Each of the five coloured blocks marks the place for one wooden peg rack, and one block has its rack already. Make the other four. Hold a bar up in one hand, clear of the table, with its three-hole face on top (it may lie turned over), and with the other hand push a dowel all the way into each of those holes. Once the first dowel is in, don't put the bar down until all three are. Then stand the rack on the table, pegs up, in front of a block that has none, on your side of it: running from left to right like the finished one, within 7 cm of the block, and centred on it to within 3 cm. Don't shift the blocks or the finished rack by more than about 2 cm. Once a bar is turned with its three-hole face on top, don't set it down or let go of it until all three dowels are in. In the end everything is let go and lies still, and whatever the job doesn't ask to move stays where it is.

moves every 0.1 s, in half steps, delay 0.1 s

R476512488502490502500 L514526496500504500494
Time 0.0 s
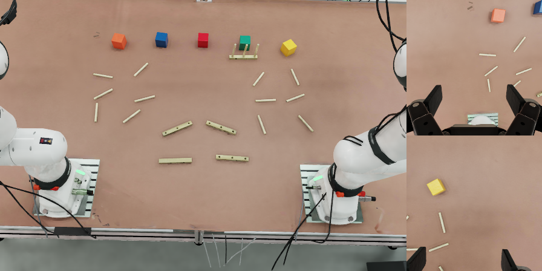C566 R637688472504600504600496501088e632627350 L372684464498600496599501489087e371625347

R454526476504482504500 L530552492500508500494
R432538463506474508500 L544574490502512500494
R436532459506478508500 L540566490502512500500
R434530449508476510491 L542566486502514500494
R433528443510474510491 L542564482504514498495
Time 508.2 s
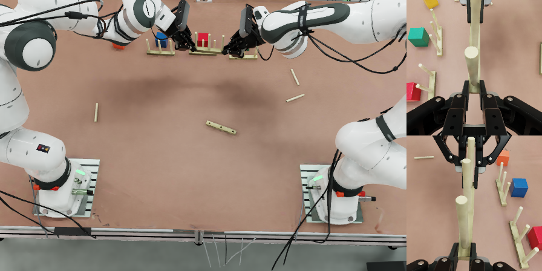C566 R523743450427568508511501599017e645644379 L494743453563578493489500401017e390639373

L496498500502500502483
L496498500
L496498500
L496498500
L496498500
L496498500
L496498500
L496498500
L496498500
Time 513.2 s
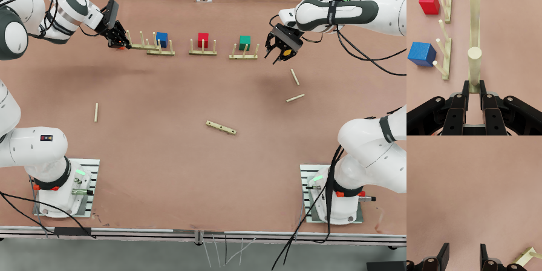C566 R574757451462590481419478554040e654641373 L423756466560580497496499400017e371635371

R558524525516466484500e484496502 L418512517502500494490
R558524525516464484500e482496502 L416516519502502494490
R560524525518464484500 L414520521
R558522523518464484500 L418522523
R564524523520462482500 L418530531502502494490
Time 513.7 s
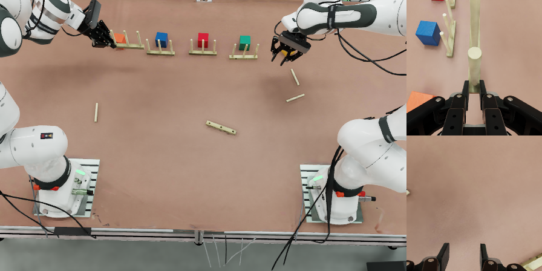C566 R582762453472594482408480534040e653641373 L406757467561579499498500400017e367635372

R568530521520458482500 L418534537
R560528517516466484500 L438532535502504494490
R564532515518462484500 L444544539502504496490
R568536515520458482500 L450552544502504496490
R576540515524452480500 L462568548502504494490
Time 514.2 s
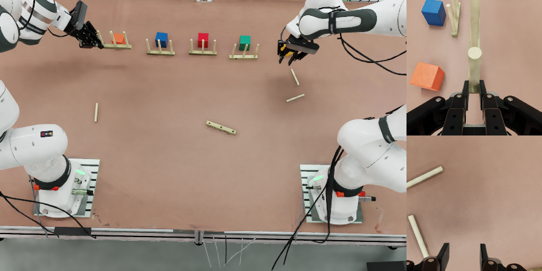C566 R592766455484598485402485511040e653641373 L392762471561579500500500400017e362638376

R578542517526450480500e514500492 L471580552502504494490
R578542515526450482500e522502492 L483590554502506494490
R570538513524454484500 L491590556502504496490
R552530511518462490500 L495576552504504496490
R530520508514476496500e536514498 L498568546504504498490
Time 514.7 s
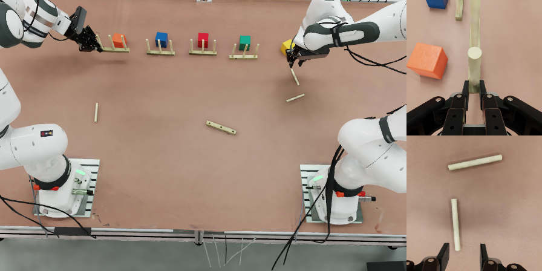C566 R606773457499600495402498481040e655641372 L388775476562579498499498400017e359646385

R514512508510484498500e538518502 L500558540506504498490
R500508510508492502500 L502550536506504498490
R490508508504496506500 L504538530506504498490
R488510508504498506500 L506534526506504498490
R488510506e552534515 L506532522506502498490
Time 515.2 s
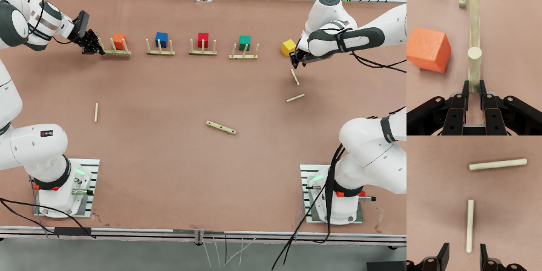C566 R610773457502600498404502473040e658642371 L387783479562579498499498400017e357652390

R490508508e556538515 L504532520506502498490
R488510506502500506500 L504530520506502498490
R486510506502502508500 L506528520506502498490
R488510508502502506500 L506526520506502498490
R490506510e548536514 L506526520506502496490
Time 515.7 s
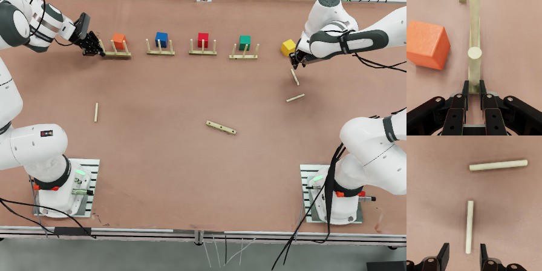C566 R610774457502600499404502472040e662644372 L387786479562579498499498400017e357654392

R490504510e550538512 L506526520506502496490
R488504512502502506500 L506524522506502496490
R488504514502502508500 L506520522506502496490
R490504516502502508500 L506516522506502496490
R490502518504502506500 L506514522506502496490
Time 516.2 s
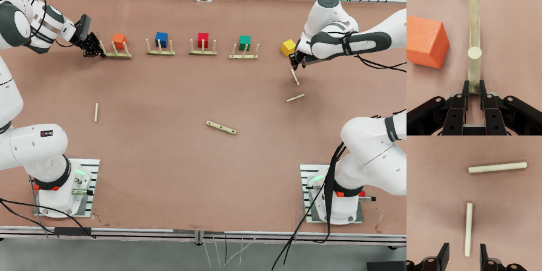C566 R610774456503600498404502472040e665646372 L387787479562579497499498400017e357655393

R490502518504500504500 L506514520506502496490
R490500518 L506514520506502496490
R490502518 L506514518506502496490
R490502516 L506514518506502496490
R490502516 L506514518506502498490
R490502516504502504500 L506514518506502498490
R490502516504502504500 L506514518506502498490
R490502516504502504500 L506514518506502496490
R490502516 L506514518504502496490
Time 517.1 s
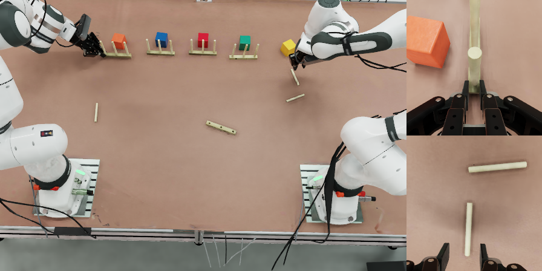C566 R610774456502600498404502472040e666646372 L387788479561579498498498400017e357656393

R490502516 L506512516
R490502514502502506500 L504510516
R492502510 L504508514
R496502506 L504506512
R498500504 L504506512
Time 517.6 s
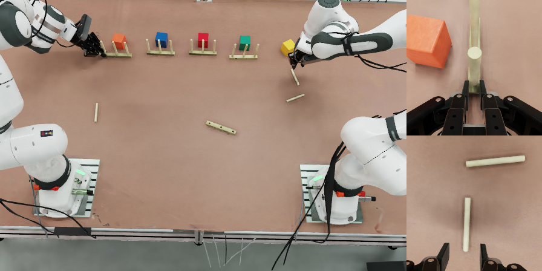C566 R608775458501600500404501473040e668648373 L387788480562579498498499400017e357656393

L506506510
L506506510
L504506510
L504506510
L504506510
L504506510
L504506510
L504506510
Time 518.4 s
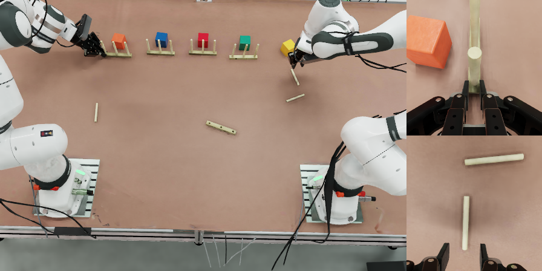C566 R608774458500600500404500473040e669649373 L387789480562579498498499400017e357657394

L502506508
L500502506
hold
hold
hold
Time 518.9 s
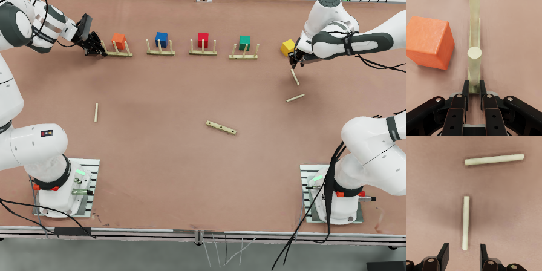C566 R608775458500600500404500473040e669649373 L388789482562578498497500400017e356658394

hold
hold
R506522492 L500500498500498500519
R508544484 L500498498500498500519
R508562478500502500500 L500496498500498500519
R504574472 L500496498500498500512
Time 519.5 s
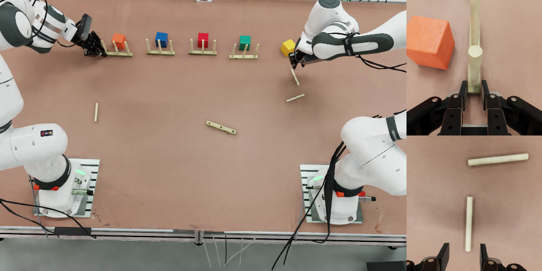C566 R610776458502600500404502473040e669650374 L388789482563578498497500400029e356658394

R494570478 L500494500
R488562486 L500492500
R486548492 L486474500
R486538496 L472456500
R488528498 L464430492
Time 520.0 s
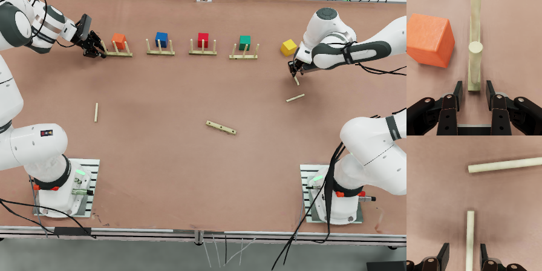C566 R611786455501600499403501474040e671653377 L387789482563578499498500400036e355657394

R490522500 L462406480
R492518502 L466390464
R492516502e502512510 L472390452
R490514504e504512508 L481402442496502506500
R490514502 L489432444496502506500
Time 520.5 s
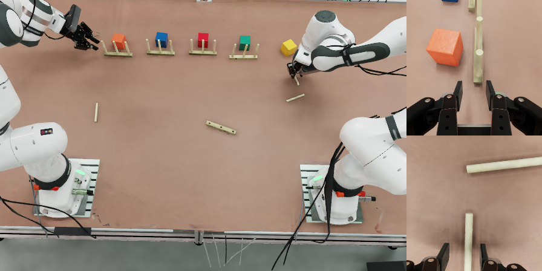C566 R611788455502600499403501474040e671654378 L381777483565576501499502400036e354653390

R490512502 L491444444494502506500
R492510502 L493454448494502506500
R494510502 L490456452494502506500
R494508502 L488458456494500506500
R494508502 L488460458494500506500
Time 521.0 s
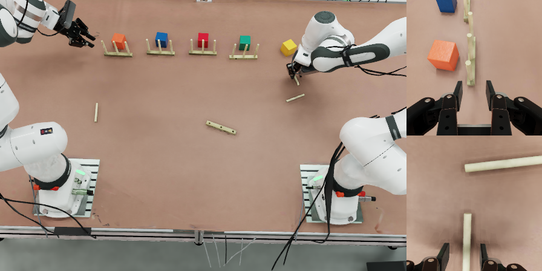C566 R611789455501600500403501474040e671655378 L380767479565576501498503400036e355646384

R494510502 L490462458492500506500
R494510502 L492464458492500506500
R494510502 L492466460492500506500
R494510502e510514506 L492466460492500506500
R494510502e510514506 L492472462492498506500
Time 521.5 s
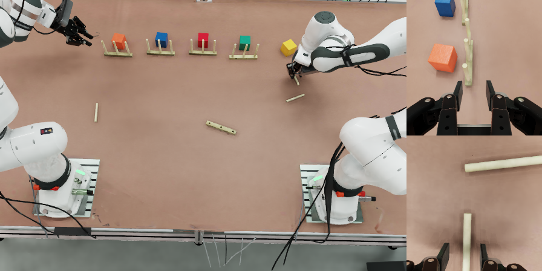C566 R611789455501600500403501474040e672655378 L379763478565576501497503400036e355644381

R494508502 L492476464492498506500
R494506500 L494482466492498506500
R496504500 L494484468492498506500
L496484468492500506500
L494484470492500506500
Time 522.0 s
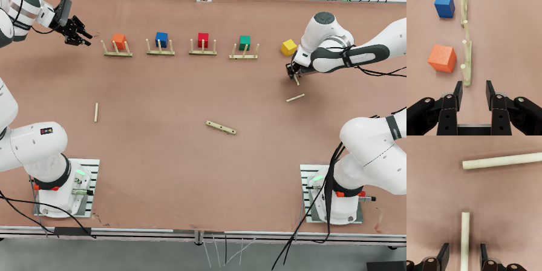C566 R610790455500600500403500474040e672657379 L379762477565576501497503400036e355643380

L494484470494498506500
L494484472494498506500
L494484472494498506500
L496484472494498506500
L496484472494498506500
L496484472494498506500
L496484472494498506500
L496484472494498506500
L496484474494500506500
L498488480496500506500
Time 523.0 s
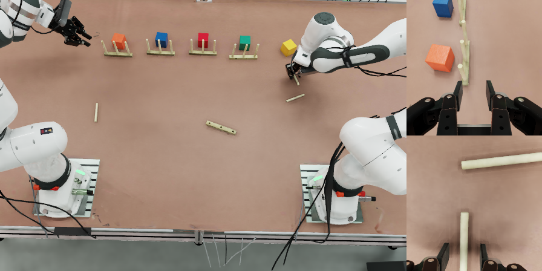C566 R610790455500600500403500474040e673657379 L378761475564577500498502400036e356642379

L500494488
L500500494
L502504498
L502506500
L502506502
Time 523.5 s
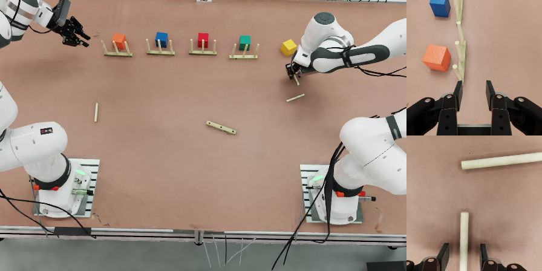C566 R610790455500600500403500474040e673657379 L378759473563578499498501400036e356640377

L502504502
L502504502
L502504502
L502504504
L502504504
L502504504
L500504504
L500504504
L500502504
R500500500500500500460 L500502504
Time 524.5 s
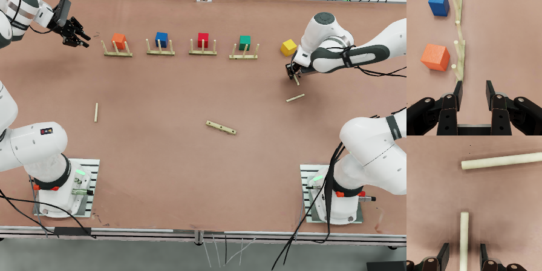C566 R610790455500600500403500474040e673657379 L378760472562578499498500400036e357640377

R502500500500500500460 L500502504
R502500500500500500462 L500502504
R500500500500500500477 L500502504
R500500500500500500492 L500502504
R500500500500500500492 L500502504
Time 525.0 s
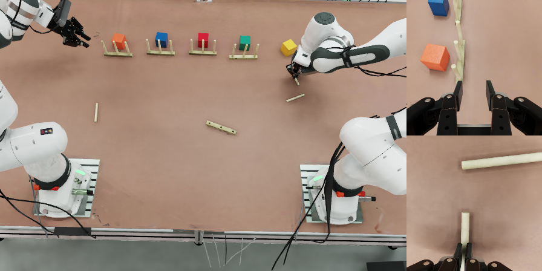C566 R610790455500600500403500474008e673657379 L378760472562578499498500400036e357640377

R500500500500500500492 L500502504
L500502504
L500502504
L498502504
L498502504
L498502504
L500502504
L500502504
L500502504
L500502504
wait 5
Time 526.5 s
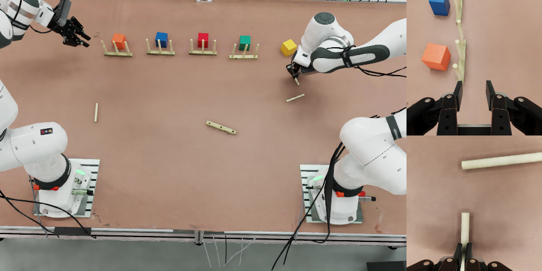C566 R610790455500600500403500474008e673657379 L378760473562578499498500400036e357640377

hold
R500470500 L502500484496490502500
R500440498 L504502470492482506500
R500412498 L508504454488474510500
R504424492 L510498454492480508500
R488428480 L511492438490474512500
R472434466496500496492 L511488428488468514500
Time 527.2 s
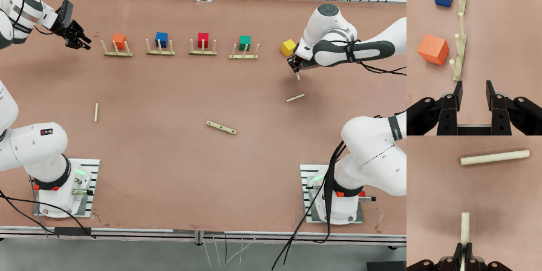C566 R608780457499600501403499475008e674655375 L379763471559581500508495400036e358639375

R468448460496498496492 L507486430490470512500
R454460452496500494492 L509486426490470512500
R445476447496502494492 L507488426490470512500
R435484443496504494492 L507490426488468512500
R425492441496504494492 L509492426488468512500
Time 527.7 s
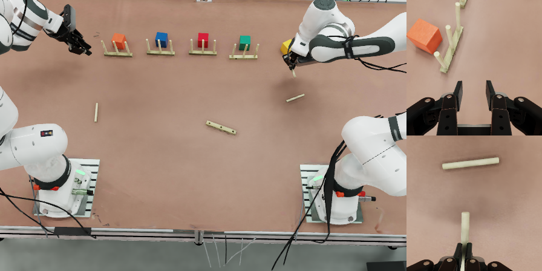C566 R599772453498600501403498475008e671651373 L380763463552586503526488404036e363633368

R419494443498504494492e422452499 L507492426488468512500
R419496445498504494492e416452499 L507492424490468512500
R440496459500504494492 L503492436492476510500
R442496463502506494492 L501492434492476510500
R440498465502506496492 L501494434490474512500
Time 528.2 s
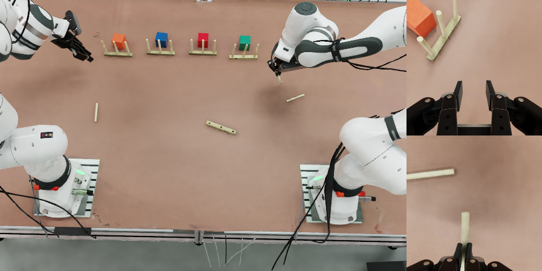C566 R583771445499600499403499475008e664648376 L382763455545589506544483412036e366630360

R430500459502506498492 L501496430488472514500
R444502467500506498492e432466493 L501494438492478510500
R440504465500506498492e426464493 L503492436492478510500
R438502467502506496492 L501494434492476512500
R428498467504508496492 L501494428490472514500
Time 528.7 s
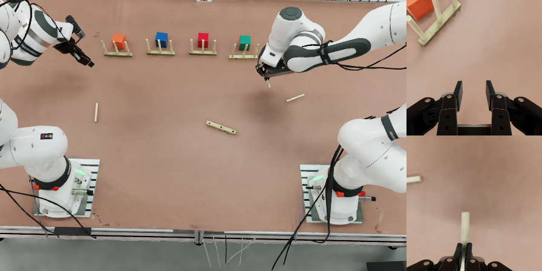C566 R570771438499600498403498477008e656647379 L383764448539592506558481421036e368627354

R442496475504506496492 L503494438492478512500
R438494475502506498492 L505494436492478510500
R434494479502506498492 L503494434490476512500
R424494477502506498492e420476493 L501496430490474512500
R438494483502506498492e428476489 L501496438492478510500
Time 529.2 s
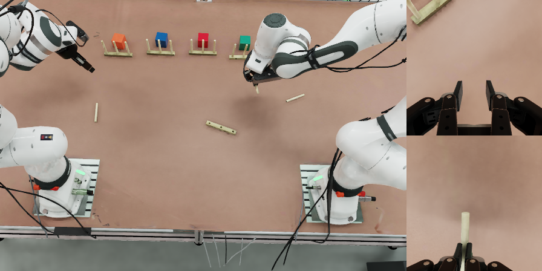C566 R557772431500600499402499478008e648646381 L384765441532595504571479432036e370626349

R432494481502506498492 L501496436492478510500
R430490483504508498492 L501496434492476512500
R422490477504508500492 L501496430490472514500
R438492483502506500492 L501496440494478512500
R434492479502506500492e432484487 L501496438492478512500
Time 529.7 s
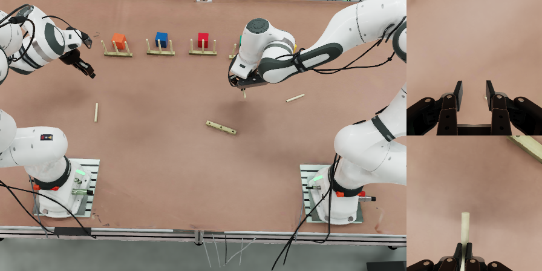C566 R544772426500600499402500480008e638646383 L385765434525597501581480446036e372625343

R428494479500506500492e428488487 L499496436492476512500
R418494475502508500492 L499498430490474514500
R432490483502506498492 L499496440492480512500
R428488481502506500492 L497496438492478512500
R428490479502506500492 L495496434490476512500
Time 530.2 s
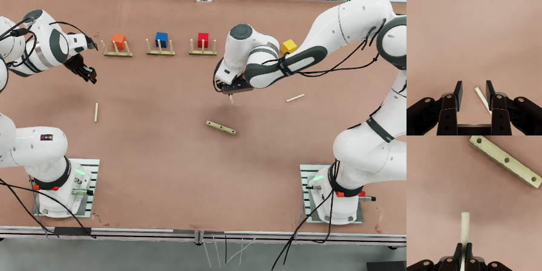C566 R530772420500600499402500481008e628647384 L387766427519598498589482459036e373624338

R422492475500508498492 L495498428488472514500
R436494477498506498492 L493496436490478512500
R430498473498506498492e436506493 L493496434490478512500
R422500471496506500492e434512495 L491496432490476512500
R412502467496506500492 L489498426488472514500
